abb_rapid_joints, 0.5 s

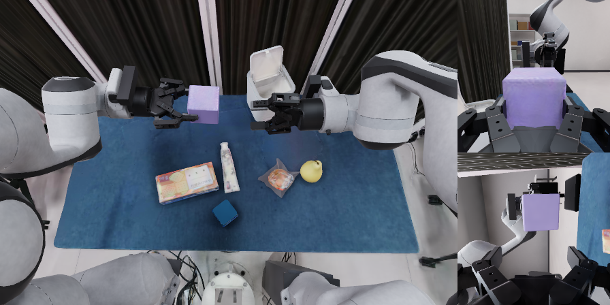R joints 29 -5 -31 -142 80 89 -91, 411 -19 349, -10 99 -6, -2 -6 -100, 85. L joints 26 -1 -7 -141 -77 83 95, 441 132 334, 8 -99 -7, -100 -8 1, 60. Camera 116 -1 863, 36 6 -93, 10 -99 -2
T_ROB_R: MoveAbsJ [28.9,-5.4,-31.3,-142.2,79.6,89.2,-91.4], vmax, fine, tool0;
T_ROB_R: g_MoveTo 85.0;
T_ROB_L: MoveAbsJ [26.1,-1.4,-6.8,-140.8,-76.6,83.3,95.0], vmax, fine, tool0;
T_ROB_L: g_MoveTo 60.4;

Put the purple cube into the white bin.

T_ROB_R: MoveAbsJ [31.2,-3.0,-30.5,-141.7,85.3,88.0,-94.0], vmax, fine, tool0;
T_ROB_L: MoveAbsJ [24.7,-7.4,-7.4,-147.8,-81.5,82.0,96.2], vmax, fine, tool0;
T_ROB_L: g_MoveTo 20.3;
